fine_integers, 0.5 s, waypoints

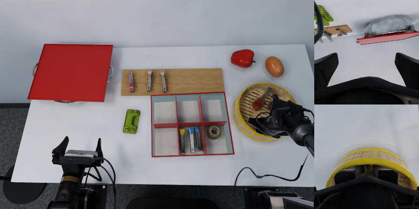R 241 -327 50, 13 -13 -98, 35 93 -7, 25. L 173 299 145, 93 3 -37, 2 99 12, 100. Camera 10 15 854, 38 6 -92, 2 -100 -5
24138,-32739,5003,5251,29434,-1531,2540,17264,29946,14481,997,19526,1046,9980

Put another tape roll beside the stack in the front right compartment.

24243,-32702,5279,5237,29395,-1516,9,17272,29929,14495,990,19517,1031,9980
